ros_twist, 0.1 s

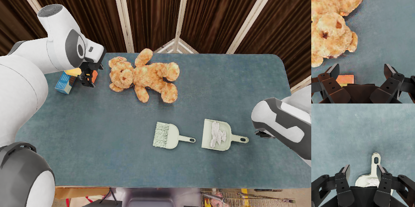R 448 -423 129, 0 2 -100, -99 12 0, 52. L 606 278 179, -5 -10 -99, -98 20 3, 85. Camera 228 -1 863, 37 2 -93, 7 -100 0

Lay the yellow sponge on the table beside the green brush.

right_twist: {linear: {x: 0.000, y: 0.000, z: 0.000}, angular: {x: 0.00, y: 0.00, z: 0.00}}
right_gripper: {position: 0.052}
left_twist: {linear: {x: 0.045, y: 0.088, z: -0.009}, angular: {x: -0.03, y: 0.02, z: -0.02}}
left_gripper: {position: 0.085}
